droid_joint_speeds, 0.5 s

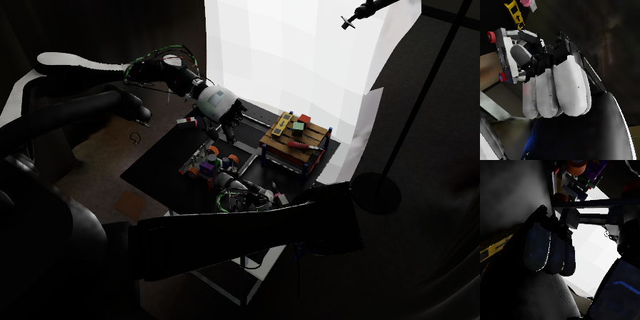R joints -60 -46 28 62 46 -7, 328 -99 101, 57 80 18, -60 26 75, 73, tips 33 119 72, 36 21 79, 23 74 6, 39 72 -7, 54 70 -19. L joints 13 -78 89 92 -62 -8, 420 -11 135, -51 -22 -83, -5 -96 29, 37, tips 35 -106 75, 36 -42 78, 19 -74 13, 34 -73 -1, 49 -73 -14. Camera -164 -429 899, 55 34 -77, 53 -85 0

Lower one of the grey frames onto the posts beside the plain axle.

[-0.02, -0.04, -0.02, 0.10, 0.07, -0.03, 0.68, 0.000, 0.000, 0.000, 0.000, 0.000, 0.000, 0.000, 0.000, 0.000, 0.000, 0.000, 0.000, 0.000, 0.000, 0.000, 0.05, -0.08, -0.06, -0.10, 0.08, -0.04, 0.54, 0.000, 0.000, 0.000, 0.000, 0.000, 0.000, 0.000, 0.000, 0.000, 0.000, 0.000, 0.000, 0.000, 0.000, 0.000]
